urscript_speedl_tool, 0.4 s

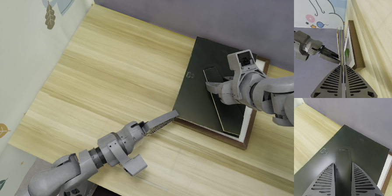R 218 745 335, -14 86 49, 96 -1 29, 50. L 79 763 236, 85 9 52, -8 100 -5, 6. Camera 831, 0 93 36, 100 0 0

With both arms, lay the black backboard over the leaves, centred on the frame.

speedl(in_tool([-0.019, 0.035, -0.002, -0.02, 0.00, 0.02]), a=5) # right
rq_move(236) # right
speedl(in_tool([0.019, 0.005, 0.030, 0.01, 0.02, 0.01]), a=5) # left
rq_move(249) # left
